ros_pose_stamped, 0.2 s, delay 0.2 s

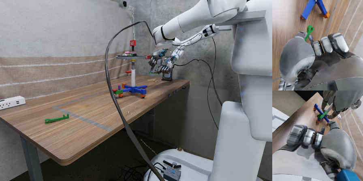R 498 -290 163, 7 100 5, -4 -4 100, 22, tips -48 -146 232, -45 -174 232, -20 -142 134, 1 -143 131, 21 -149 123. L 497 -176 147, 14 56 -82, 95 -32 -5, 7, tips -60 157 215, -60 172 216, -32 149 122, -11 151 120, 9 157 112. Camera -16 916 329, 50 -82 -27, -85 -52 0
right_pose: {position: {x: 0.4977, y: -0.2905, z: 0.1626}, orientation: {x: 0.012, y: 0.690, z: 0.723, w: 0.038}}
right_gripper: {position: 0.0223}
right_thumb: {thumb_x: -0.0480, thumb_y: -0.1458, thumb_z: 0.2324}
right_index: {index_x: -0.0450, index_y: -0.1739, index_z: 0.2319}
right_middle: {middle_x: -0.0199, middle_y: -0.1423, middle_z: 0.1342}
right_ring: {ring_x: 0.0012, ring_y: -0.1429, ring_z: 0.1308}
right_little: {little_x: 0.0209, little_y: -0.1487, little_z: 0.1235}
left_pose: {position: {x: 0.4966, y: -0.1757, z: 0.1465}, orientation: {x: -0.779, y: -0.549, z: -0.231, w: 0.198}}
left_gripper: {position: 0.0069}
left_thumb: {thumb_x: -0.0600, thumb_y: 0.1567, thumb_z: 0.2149}
left_index: {index_x: -0.0604, index_y: 0.1723, index_z: 0.2160}
left_middle: {middle_x: -0.0316, middle_y: 0.1488, middle_z: 0.1222}
left_ring: {ring_x: -0.0107, ring_y: 0.1506, ring_z: 0.1197}
left_little: {little_x: 0.0090, little_y: 0.1565, little_z: 0.1124}

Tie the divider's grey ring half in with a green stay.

right_pose: {position: {x: 0.4791, y: -0.2667, z: 0.1326}, orientation: {x: 0.040, y: 0.667, z: 0.744, w: 0.015}}
right_gripper: {position: 0.0253}
right_thumb: {thumb_x: -0.0480, thumb_y: -0.1460, thumb_z: 0.2324}
right_index: {index_x: -0.0449, index_y: -0.1735, index_z: 0.2317}
left_pose: {position: {x: 0.4969, y: -0.1762, z: 0.1470}, orientation: {x: -0.779, y: -0.547, z: -0.233, w: 0.196}}
left_gripper: {position: 0.0000}
left_thumb: {thumb_x: -0.0600, thumb_y: 0.1566, thumb_z: 0.2149}
